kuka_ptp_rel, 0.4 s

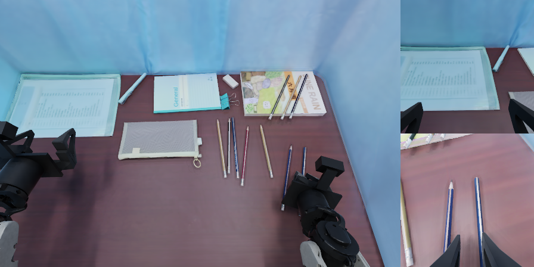R joints 36 -15 -2 120 -30 -29 -27, 376 -331 29, 73 -23 -64, -31 -95 0, 22. L joints -31 3 3 -125 4 26 0, 446 256 141, 93 2 -37, 2 -100 -1, 89. Camera 250 -69 553, 43 -1 -90, -1 -100 0

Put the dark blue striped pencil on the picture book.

R: PTP_REL {A1 0.01, A2 -0.46, A3 -0.25, A4 -1.78, A5 -0.08, A6 1.48, A7 0.99}
R: GRIP(23.8)
